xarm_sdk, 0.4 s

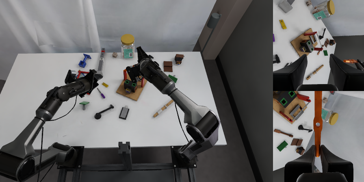R 383 -84 324, 74 4 -67, 60 41 68, 10. L 309 143 275, 68 -48 -56, 31 -51 81, 45. Camera -142 -38 951, 50 -1 -87, -1 -100 1
right.set_servo_cartesian([382.8, -84.3, 323.5, 134.6, 16.2, 108.5])
right.set_gripper_position(82)
left.set_servo_cartesian([309.4, 143.2, 275.2, 124.7, -11.2, 46.8])
left.set_gripper_position(387)

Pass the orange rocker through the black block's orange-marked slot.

right.set_servo_cartesian([393.6, -40.0, 373.5, 119.3, 19.0, 107.6])
right.set_gripper_position(0)
left.set_servo_cartesian([318.1, 138.4, 291.4, 124.2, 1.0, 52.1])
